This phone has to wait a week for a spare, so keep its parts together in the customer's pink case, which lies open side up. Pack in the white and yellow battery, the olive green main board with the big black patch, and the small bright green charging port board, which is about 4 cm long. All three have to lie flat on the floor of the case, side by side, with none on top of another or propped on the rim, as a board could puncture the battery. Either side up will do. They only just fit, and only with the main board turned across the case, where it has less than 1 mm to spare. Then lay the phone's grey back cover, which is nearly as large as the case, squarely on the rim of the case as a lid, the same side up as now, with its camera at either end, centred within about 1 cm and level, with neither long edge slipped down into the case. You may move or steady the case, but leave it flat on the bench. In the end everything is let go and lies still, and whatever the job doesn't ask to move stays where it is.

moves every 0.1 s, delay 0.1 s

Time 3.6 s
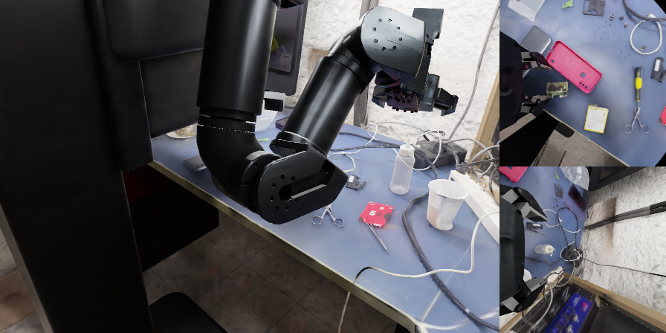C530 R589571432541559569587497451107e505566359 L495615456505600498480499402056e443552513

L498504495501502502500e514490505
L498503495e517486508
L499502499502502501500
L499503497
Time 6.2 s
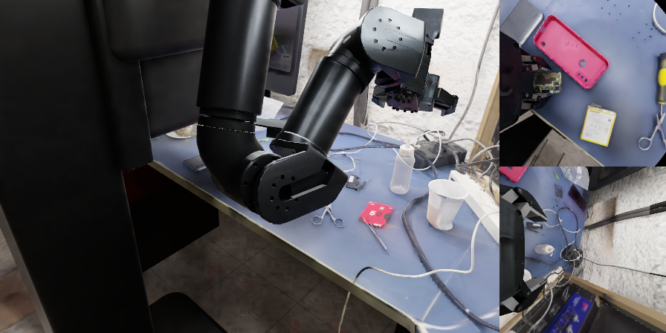C530 R589571432541559569587497451107e505566359 L494628450500600500484500401046e453547513

L499496500500500500504
L499490500
L500480500e505488509
L503473501e508484511
L504482503
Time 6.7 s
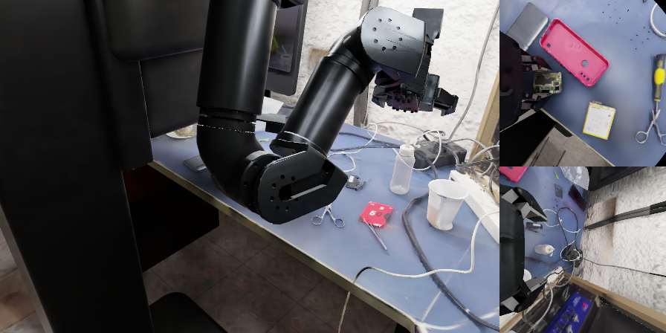C530 R589571432541559569587497451107e505566359 L493623450499600500485500401046e453546515

L502494502
L501499502
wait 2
L502499504500508500500
L503500506500516500500
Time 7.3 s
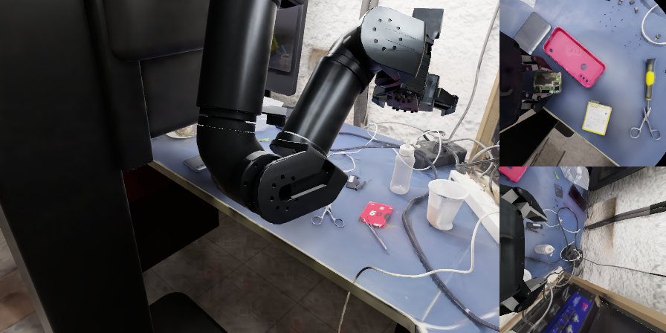C530 R589571432541559569587497451107e505566359 L494620450500600500482500402046e455543516

L506500508501519499500
L506500508501519499500
L506500509501519500500
L506499509500519500500
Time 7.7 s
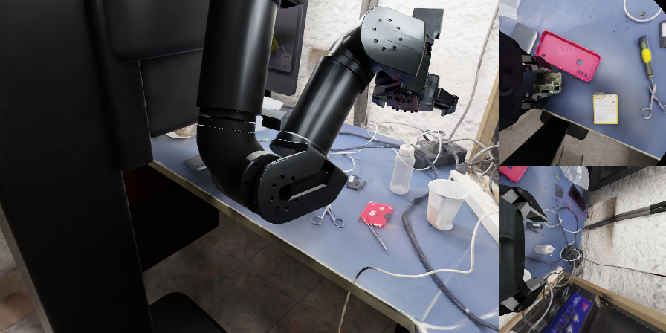C530 R589571432541559569587497451107e505566359 L494620453500600500456500410046e461539516

L507499508500519499500
L507499507501519499500
L506498506501519499500
L506498507500518499500
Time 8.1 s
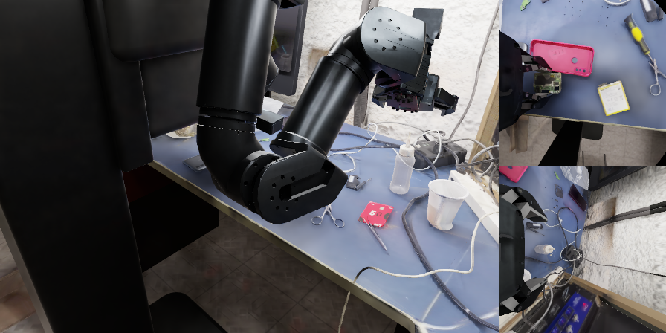C530 R589571432541559569587497451107e505566359 L496621457500600500432500426046e466535515

L506497506499519500500
L506497505500519500500e517475502
L505497505500519499500e519469503
L504498511502520499500
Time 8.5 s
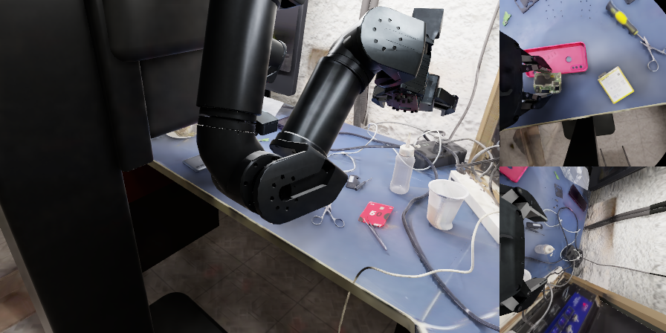C530 R589571432541559569587497451107e505566359 L498620458499600499415499447046e471529515

L503498510501520499500
L504499508501520499500
L503499510502520500500
L503499510501520500500
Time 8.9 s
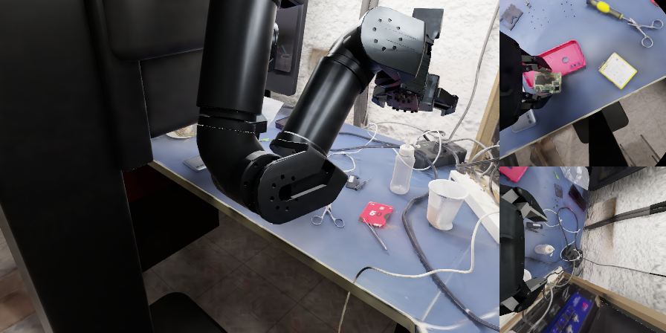C530 R589571432541559569587497451107e505566359 L499620461500600499404500473046e476518516

L503499511501520500500e502483504
L502499512502519500500e499489505
L499500507500518500500
L501500509500519500500
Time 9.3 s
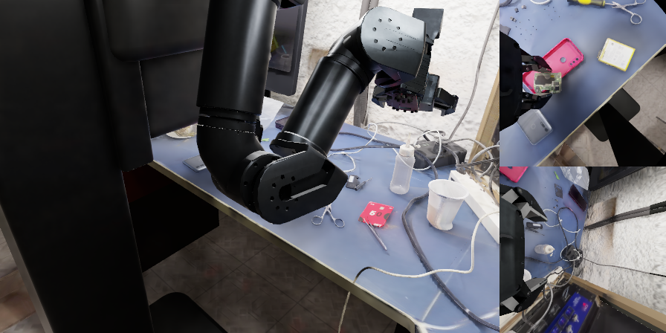C530 R589571432541559569587497451107e505566359 L501620464500600499400500502046e478510516

L503500511501520500500
L503500512502519500500e497492505
L503501511502519500500e493498508
L499503507500518501500
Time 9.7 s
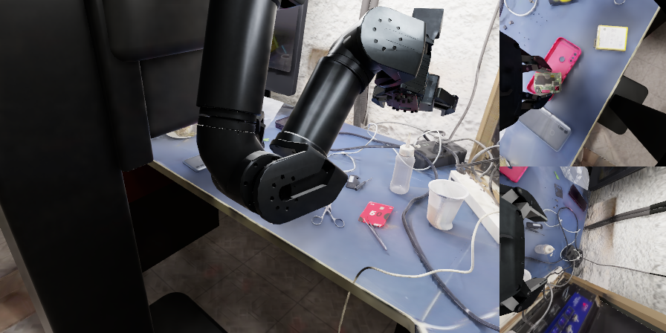C530 R589571432541559569587497451107e505566359 L503620468501600500404501528046e480503516

L501502509500518501500
L505501511501518500500e496495505
L505502510502517499500e493501508
L501504507500513500500
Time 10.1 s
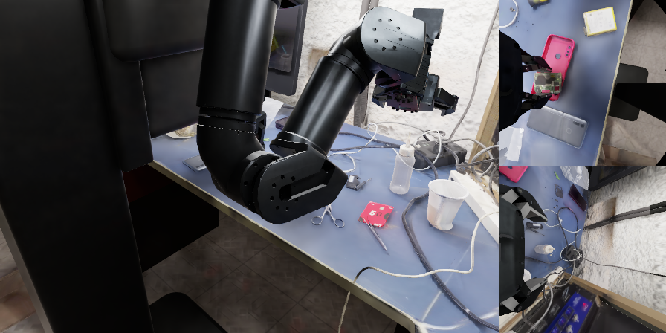C530 R589571432541559569587497451107e505566359 L503621471500600500417500556046e479500518

L500503505500511501500
L503502507501511500500e493505506
L504503505501513499500e490509509
L501505502499511500500
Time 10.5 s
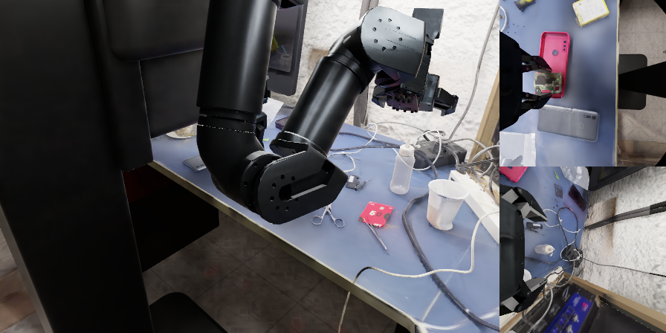C530 R589571432541559569587497451107e505566359 L504622473500600501429500571046e477501519

L501503500499506500500
L501501502e494507505
Le494507505
L500500498
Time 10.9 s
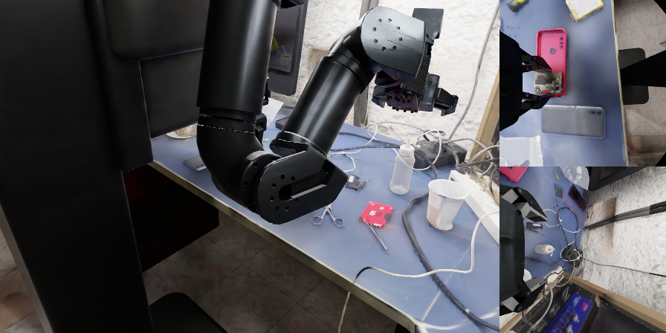C530 R589571432541559569587497451107e505566359 L504623474500600501435500576046e475502521

L501500498
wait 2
L501501499
L502503499
L501503499e490515506
L501503499e486519509
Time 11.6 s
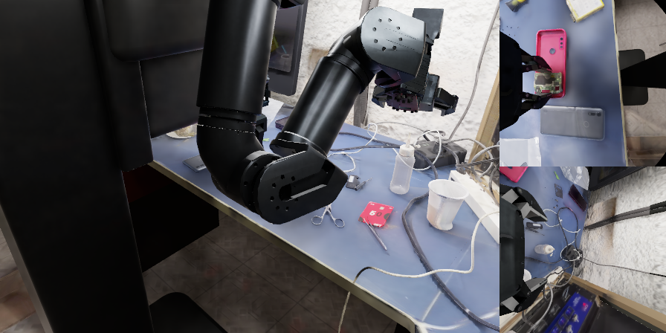C530 R589571432541559569587497451107e505566359 L504623473501600500435500576046e474504522

L499505499
L500504499
L500504500e490514505
L500505500e487517506
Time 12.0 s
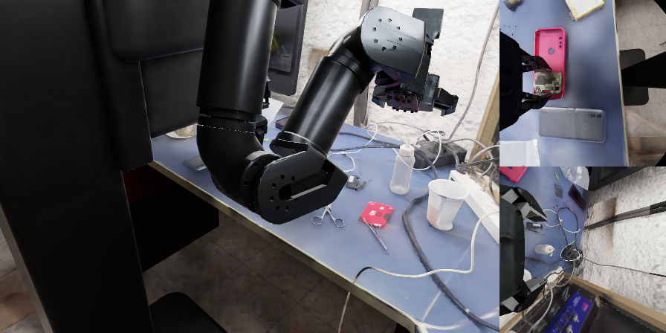C530 R589571432541559569587497451107e505566359 L505625473501600500435500576046e471509524

L498505499
L499504499
L500503501
L500503501e490513503
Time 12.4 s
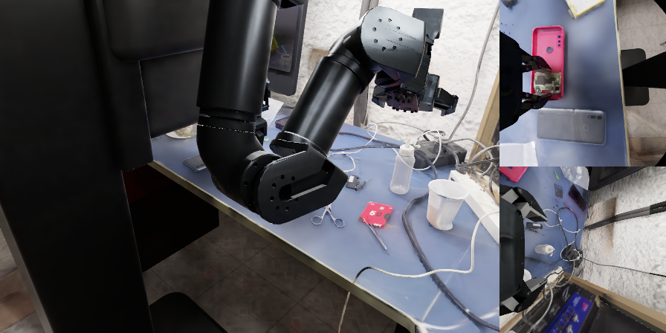C530 R589571432541559569587497451107e505566359 L504626473500600500435500576046e468513525

L500502500e490512503
L499502499
hold
hold
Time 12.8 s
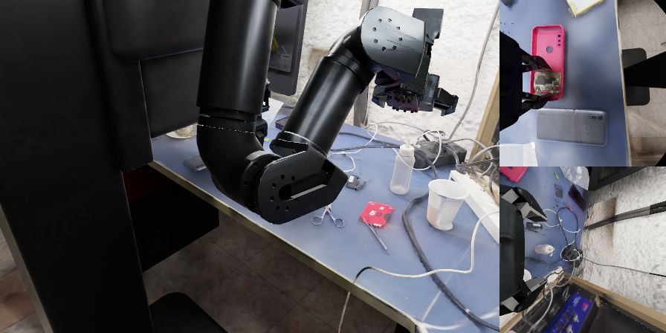C530 R589571432541559569587497451107e504566358 L505627473500600500435500576046e465516526

hold
R489507499498492501481 L500500500500500500514
R479515498496484501481 L500500500500500500507
R476521493493482501486 L500492500
R474522492492482501500 L500484500e490499507
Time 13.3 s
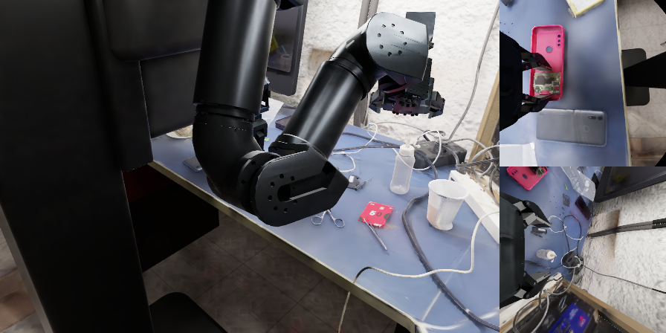C530 R584574433530561573594496465090e504563353 L504627473500600500435500576054e465516526

R474521493491482501500 L505481511500493500500e483499511
R474521493491482501500e510477466 L508483519499485500500
R473520494490482500500e513477468 L510487526500482500500
R473521492488483499500 L511490528501482499500
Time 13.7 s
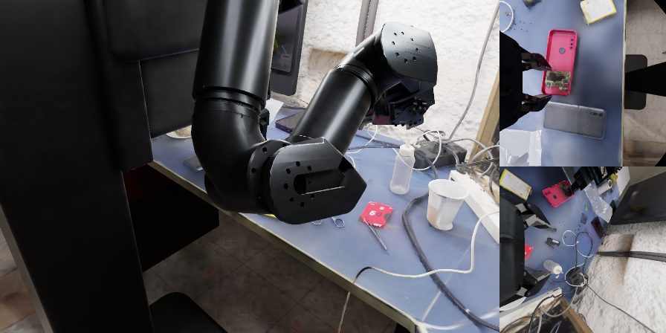C530 R573581431511569571599493492088e506556340 L506621478500600499425500566053e459515530

R472520495489483499500 L512493530501482499500
R472520495489482499500 L511495530500482500500
R472520494488483499500 L511497530500482500500
R473519494488483498500 L511497529501482500500
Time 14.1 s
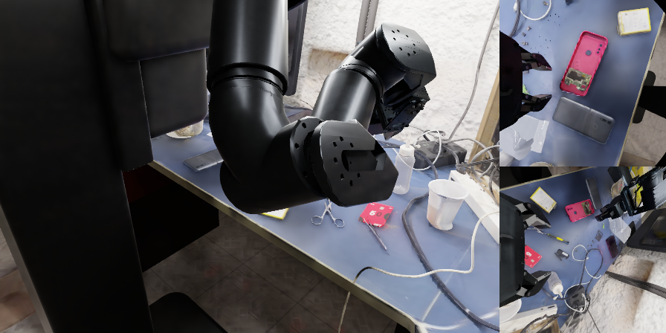C530 R563589429496580560598491517088e513548332 L510618490500600499410500544053e453515532

R472518496488483498500 L510498529501482500500
R472518496488483497500 L510498529500482500500e488508502
R472517496489482497500 L510498530500482500500e489509502
R472517496489482497500 L510499528500482500500
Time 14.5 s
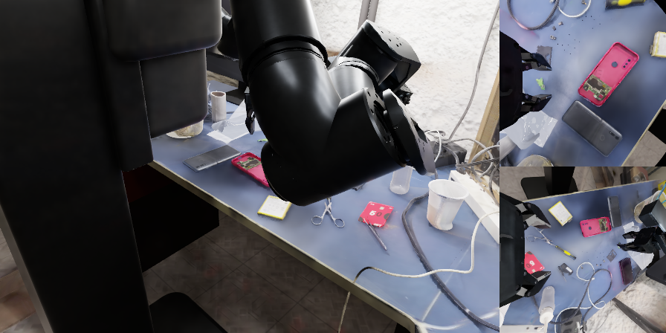C530 R554596427489588546592492538088e523541329 L514617501500600500403500523053e450516533

R473517496489483496500 L511498528500482500500
R473516497489483495500 L511497529500482500500
R473516497490482495500 L510497530500482500500
R474516498491482495500 L510497529500482500500
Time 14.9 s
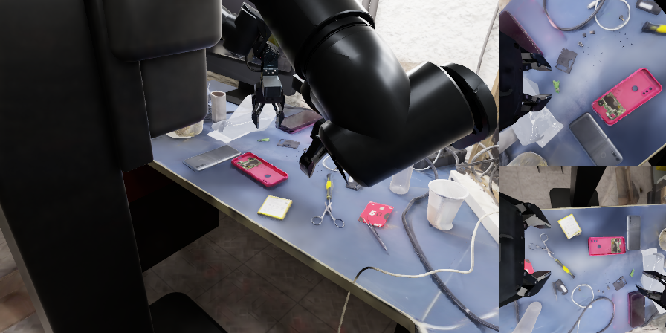C530 R542604424486596526578495562088e538537332 L518617514500600500400500494053e448519533

R476517498491483494500 L506498517500489500500
R476518499491483494500 L503498505
R485511501495490497500
R486510501497491498500
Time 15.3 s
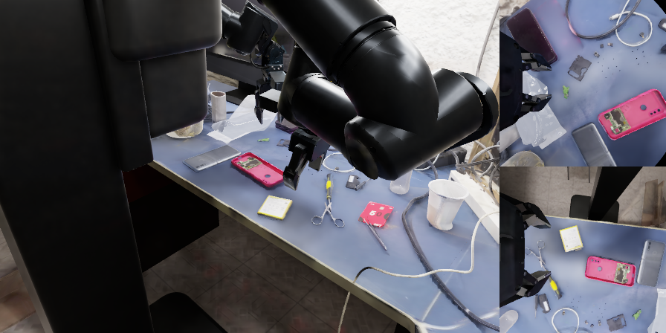C530 R532610423489599510561498579088e545540340 L520616520500600500402500481053e448519533

R487512499496489495500
R484513498496489496500
R490508500498494499500
R493506500498495499500
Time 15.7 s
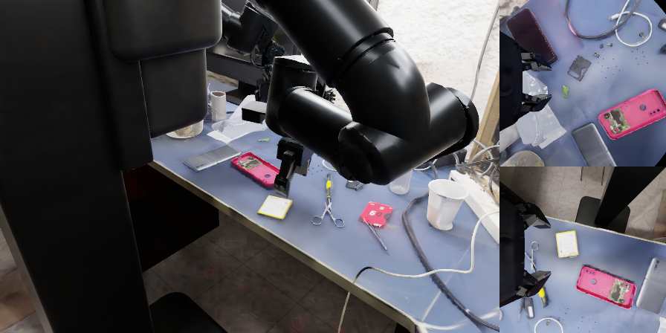C530 R527614422494600505550499586088e545544343 L520616520500600500402500481053e448519533

R494507499498495497500
R492508499498495498500
R493506499499495499500
R496505500499496498500
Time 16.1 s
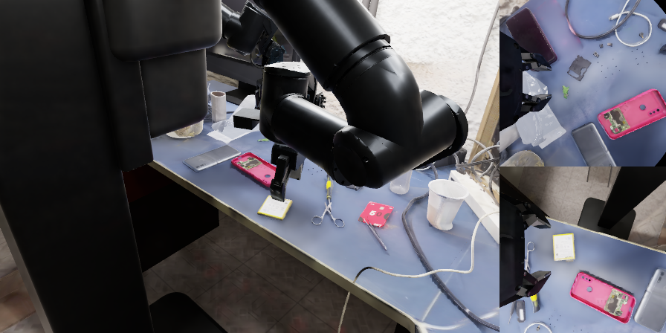C530 R525617422496600502545500589088e544546344 L520616520500600500402500481053e448519533

R497504500499497498500
R495504500499497499500
R496504500499497499500
R496504500499497499500
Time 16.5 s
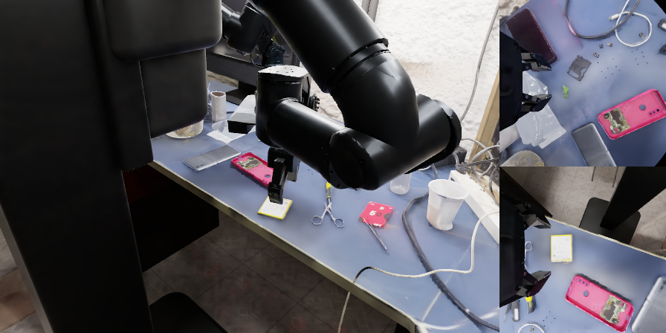C530 R523619422499600500540500592088e543547345 L520616520500600500402500481053e448519533

R498503500
hold
hold
hold
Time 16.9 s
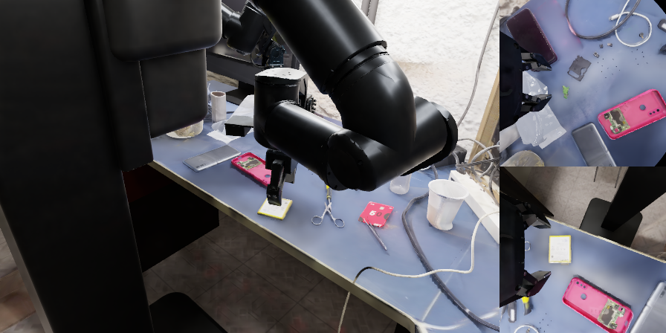C530 R523619422500600500538500593088e542548346 L520616520500600500402500481053e448519533

R501511499
R501522498
R501522497
R500517498
R500511499
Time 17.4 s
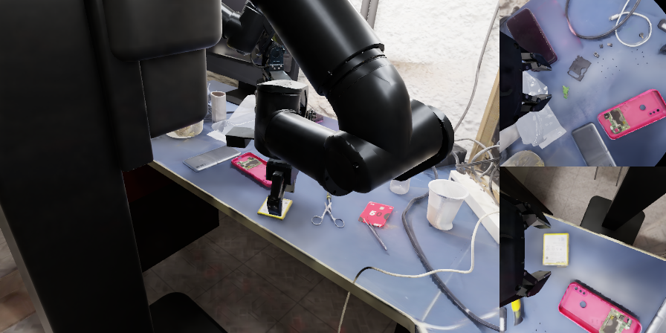C530 R523626421500600500538500593088e541549346 L520616520500600500402500481053e448519533

R499508499
R500504499
R500502499
R500501500500501500478
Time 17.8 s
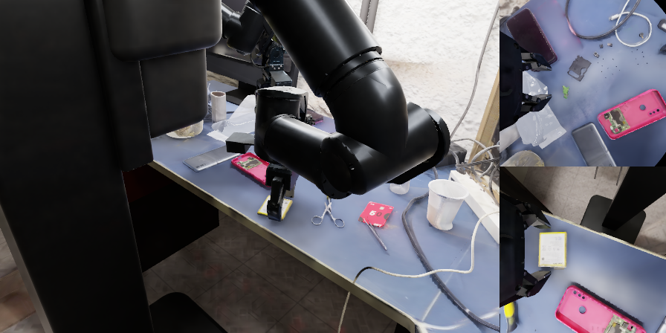C530 R523629421500600500538500593088e541550346 L520616520500600500402500481053e448519533

R500501499500501500478
R500501499500500500485
R500500499500500500495
R500500499500500500495
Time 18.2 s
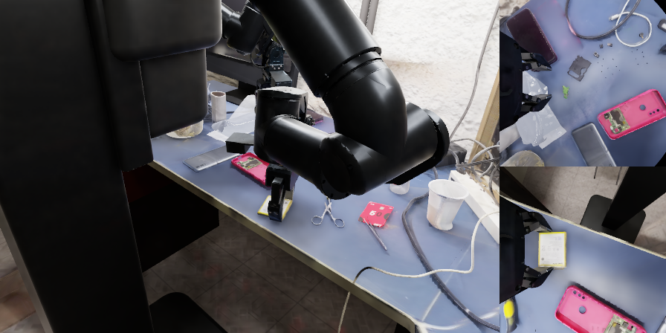C530 R523629421500600500538500592072e540550346 L520616520500600500402500481053e448519533

R500500499500500500495
R500495500500500500505
R500489500
R500480501
R500474501
R500483501
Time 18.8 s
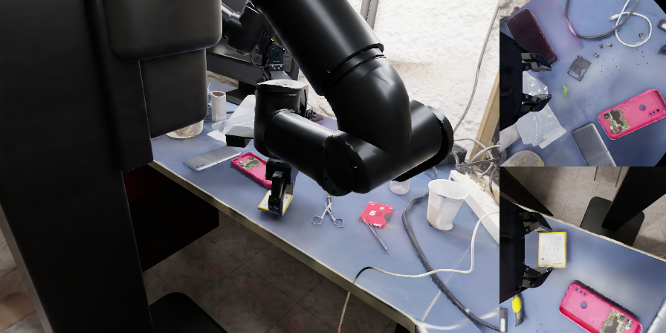C530 R523624421500600499538501592072e541549345 L520616520500600500402500481053e448519533

R500494502
hold
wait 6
R499500510500493500500
R498501520500485500500
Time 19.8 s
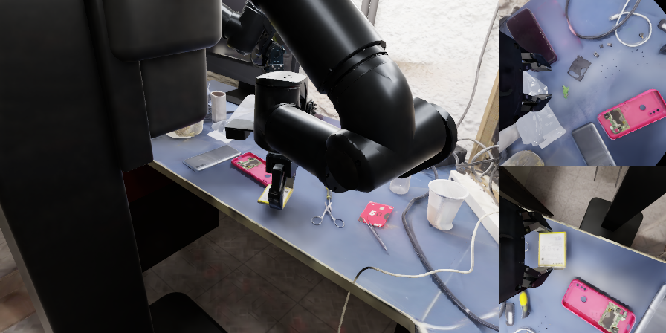C530 R523621422500600500536500593072e542548346 L520616520500600500402500481053e448519533

R499501525500482500500
R500501526500482499500
R500500527501482499500
R498500526500482500500
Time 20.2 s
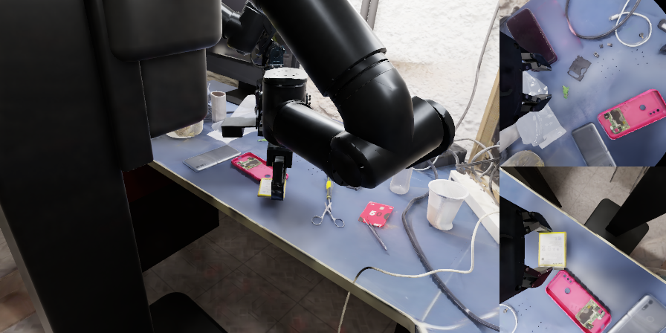C530 R522621430500600500515500599072e545551351 L520616520500600500402500481053e448519533

R499500526500482500500
R500501527501482499500
R500501526501482499500
R499500526500482500500
